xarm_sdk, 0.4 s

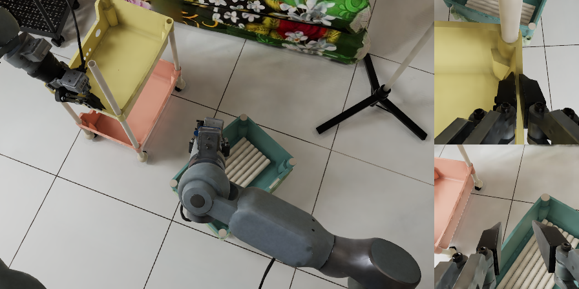R 503 147 354, 62 21 -75, 27 -96 -4, 33. L 454 416 380, -1 -62 -78, -100 2 0, 5. Camera 161 -5 1334, 31 12 -94, 37 -93 0
right.set_servo_cartesian([503.4, 146.6, 354.3, -176.8, -41.0, 13.7])
right.set_gripper_position(276)
left.set_servo_cartesian([454.0, 416.0, 379.8, 179.8, -38.4, -91.0])
left.set_gripper_position(39)

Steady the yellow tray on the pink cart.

right.set_servo_cartesian([511.5, 112.5, 314.5, -176.5, -32.1, 3.1])
right.set_gripper_position(288)
left.set_servo_cartesian([453.9, 415.8, 379.8, 179.9, -38.4, -91.0])
left.set_gripper_position(0)
